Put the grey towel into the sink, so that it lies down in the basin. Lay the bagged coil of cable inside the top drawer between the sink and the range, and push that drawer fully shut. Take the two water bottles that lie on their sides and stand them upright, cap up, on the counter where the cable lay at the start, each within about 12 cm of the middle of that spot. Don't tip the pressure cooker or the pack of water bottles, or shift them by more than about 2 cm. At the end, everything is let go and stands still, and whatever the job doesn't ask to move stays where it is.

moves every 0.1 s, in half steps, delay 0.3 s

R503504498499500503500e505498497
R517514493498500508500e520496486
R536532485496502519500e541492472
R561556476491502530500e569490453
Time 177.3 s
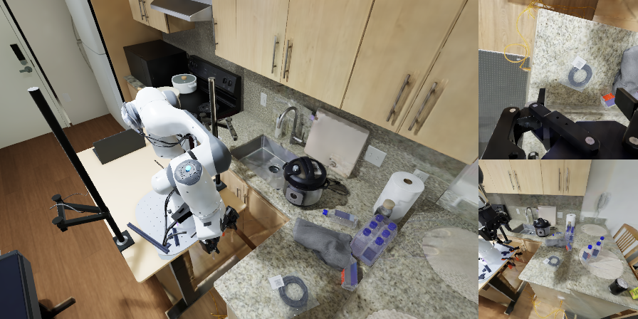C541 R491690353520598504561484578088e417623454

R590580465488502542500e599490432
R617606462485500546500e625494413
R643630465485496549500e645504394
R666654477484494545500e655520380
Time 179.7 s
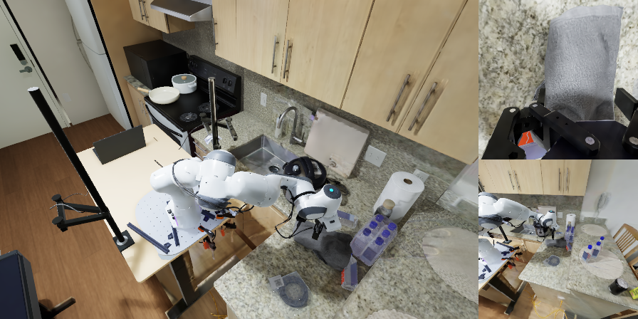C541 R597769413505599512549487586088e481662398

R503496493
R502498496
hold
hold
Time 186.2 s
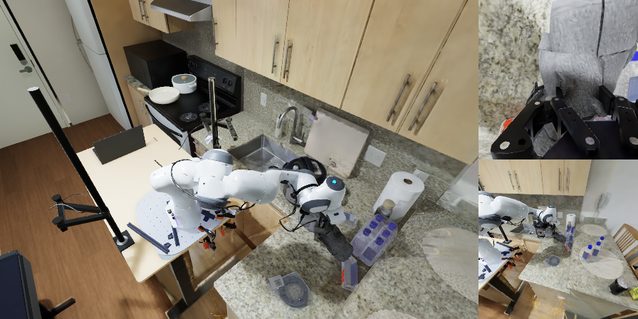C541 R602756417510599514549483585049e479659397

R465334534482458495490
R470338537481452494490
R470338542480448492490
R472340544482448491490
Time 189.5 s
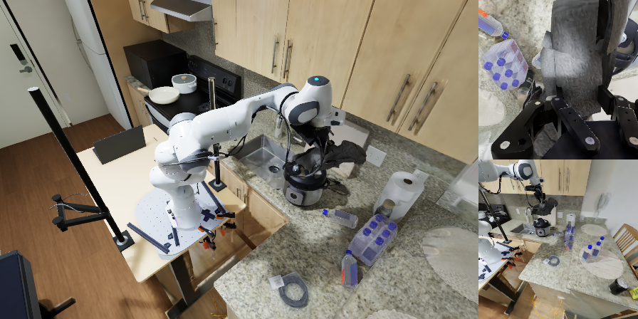C541 R590670453528595511461501592048e458633414

R469482565507474493490
R467484569510472493490
R463482581512468492490
R470484569510474493490
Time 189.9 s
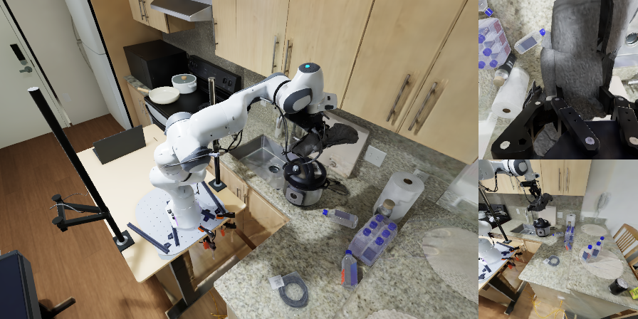C541 R586662466531594516446503584048e456632415

R470486574512474492490
R469488582513474491490
R468488595515470490490
R474490583515476490490
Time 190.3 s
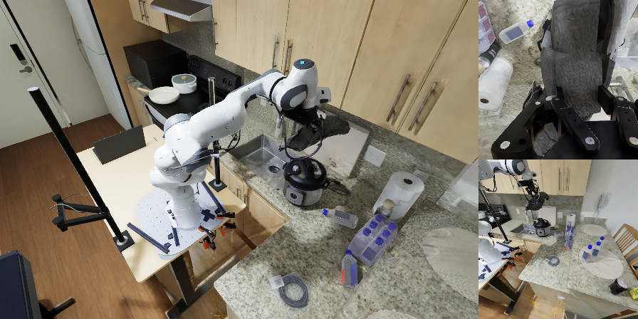C541 R581661476530593522436502577048e456633413

R474494586516474492490
R473496588518472490490
R470496598519468492490
R474496583517474493490
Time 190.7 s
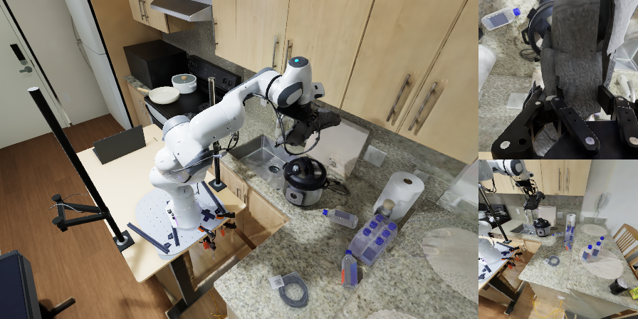C541 R576660486529592527428502569048e457634412

R472500587519472492490
R471504590520470494490
R468508599522468493490
R474504583520472494490
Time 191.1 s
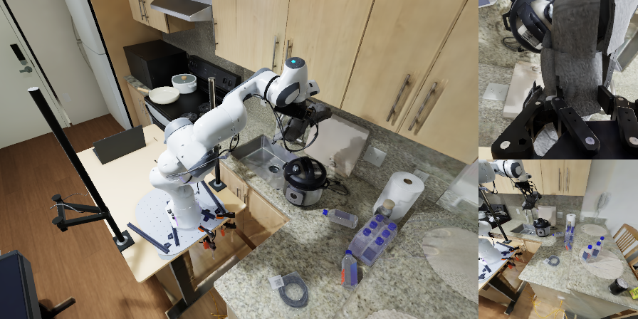C541 R572661497526590534419501559048e459635411

R475512585519472496490
R475518585519470496490
R475526595521468495490
R480520581519474496490
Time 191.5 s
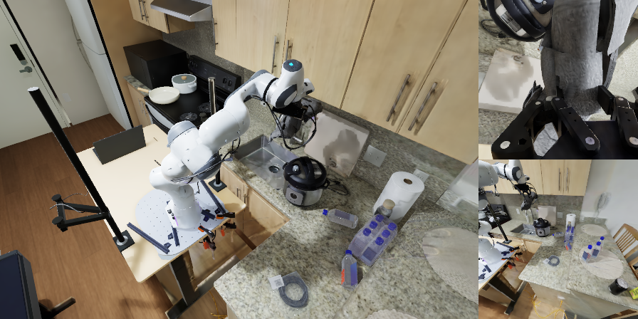C541 R567664510521588542411499546048e463638409

R480526581521474498490
R480530581521472498490
R478536588523468499490
R480530577521474498490
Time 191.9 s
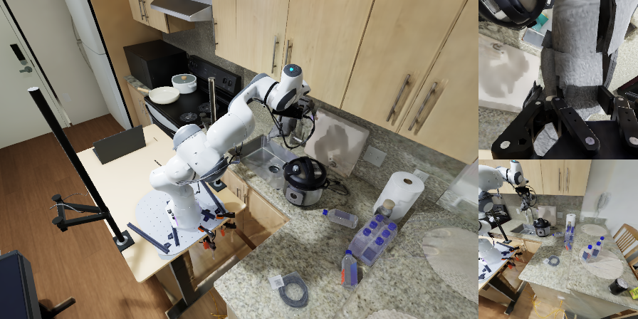C541 R564669520515586548406498534048e468641409

R478536578522472500490
R479540580520472501490
R478548585520470501490
R481538576520476501490
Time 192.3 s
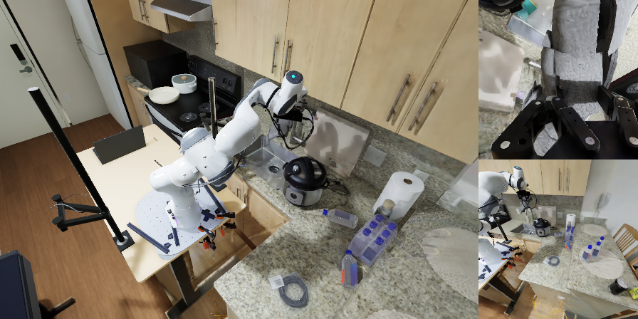C541 R562675529509584553403496522048e473644409

R480544577520474501490
R480548574520474501490
R481558578521472503490
R482546570518476502490
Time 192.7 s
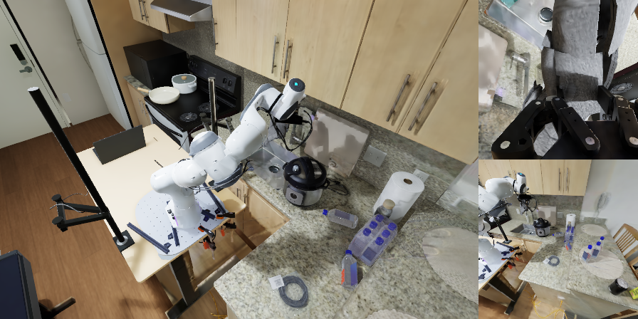C541 R559683538499581558400494507048e481650411

R483552572519476504490
R485554571518476502490
R489560573518474502490
R492548566516478502490
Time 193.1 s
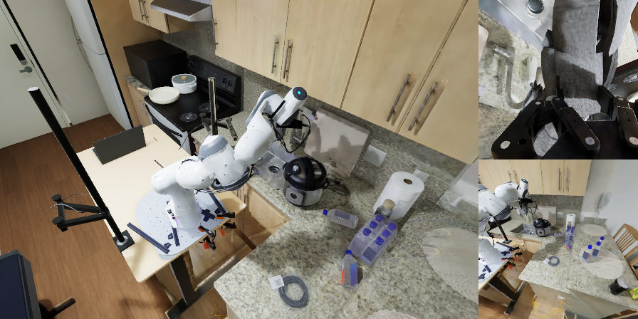C541 R556693546490578562401492494048e488656413

R494552569517478503490
R494558569516478502490
R493570572514476503490
R494558562511480502490
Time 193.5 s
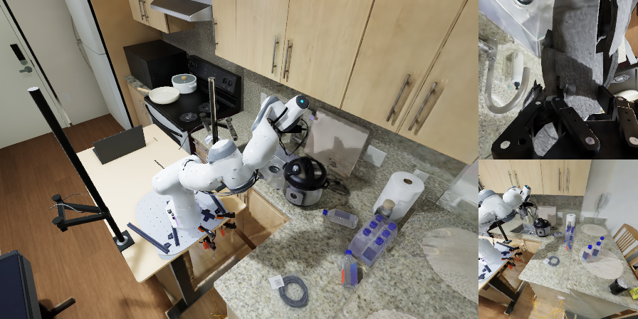C541 R554702552480575563402490482048e494663416

R492564563511480502490
R490568563511480502490
R488576564509478503490
R486566558508480502490
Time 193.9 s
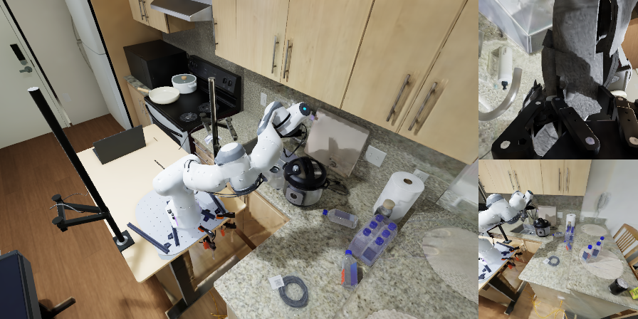C541 R553712559473571565405489472047e500670420

R484570559507482503490
R484574559506482501490
R484584562504480499490
R484570555504482499490
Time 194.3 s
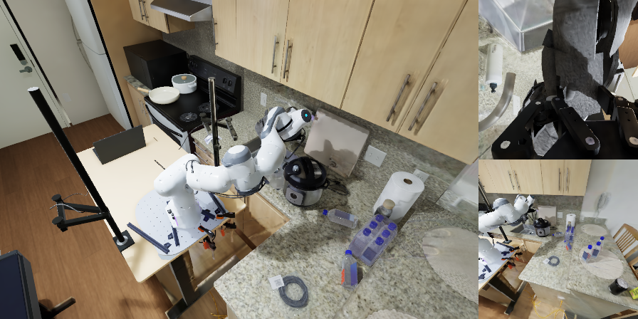C541 R552721564467569564407489464047e505677425

R483576557504484499490
R483580557502486499490
R482590558501484497490
R480578552501486497490
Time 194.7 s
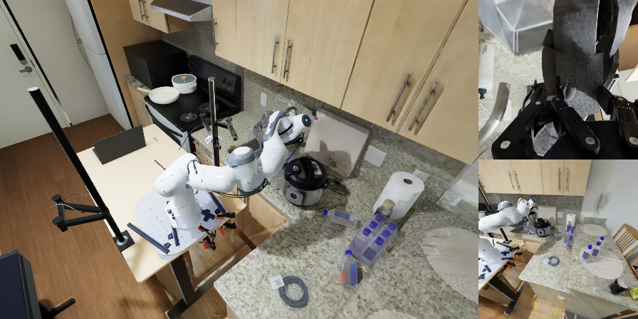C541 R552732571461567563411490456047e508684432

R478582553499488496490
R478586553498490497490
R478596553497492495490
R479582551498494494490e506528552
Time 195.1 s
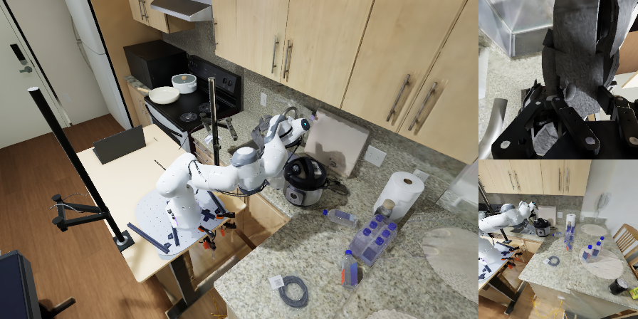C541 R551742575459568561413491451047e510689437

R478586553497496492490e505522550
R479590555495498489490
R478598556494500487490
R478584549495500489490
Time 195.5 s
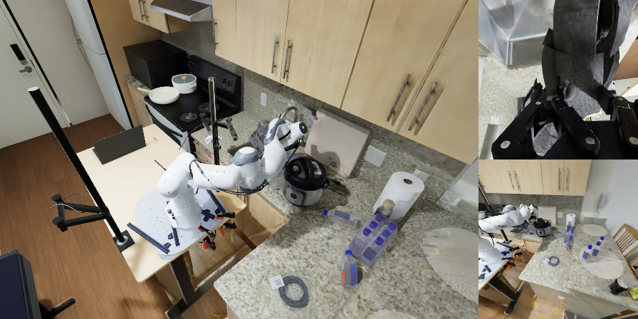C541 R550753579458569558415492448047e511693442

R477588547493504486490
R477592545490506482490
R475604546489510481490
R468588541490510485490
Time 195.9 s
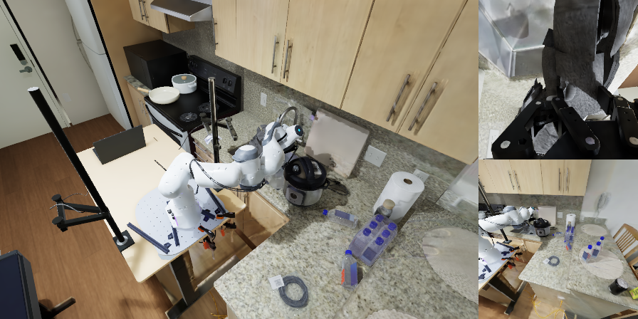C541 R550766583462573556414495449047e512695448

R464590536487514485490e495498539
R465592531486518483490e495492539
R465596524482518481490
R471598510483516482490
